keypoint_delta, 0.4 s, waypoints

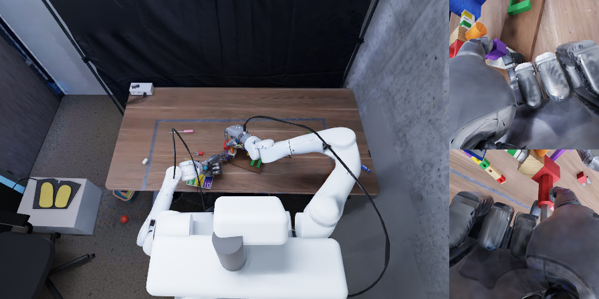R -18 1157 683, -28 96 5, 1 5 -100, 17, tips -49 -152 237, -46 -177 237, -25 -147 137, -3 -149 133, 15 -155 126. L -17 1230 631, 95 6 29, -5 100 -4, 15, tips -68 154 224, -69 179 226, -35 153 129, -16 156 127, 5 164 120. Camera 1321, -2 88 48, 100 2 0

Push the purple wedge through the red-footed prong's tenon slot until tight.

R500502499500501482500499517t500500500i500500500 L500499511500485501499516500r500500500
